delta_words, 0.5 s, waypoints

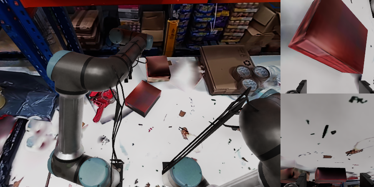R 462 815 356, -77 55 33, -40 -2 -92, 87. L -86 856 643, 4 76 -64, -19 -63 -75, 87. Camera 950, -1 84 54, 100 1 0

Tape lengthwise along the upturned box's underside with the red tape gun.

R right 9 up 4 near 13 tipaway 2 cw 1 open 1 L right 0 open 1
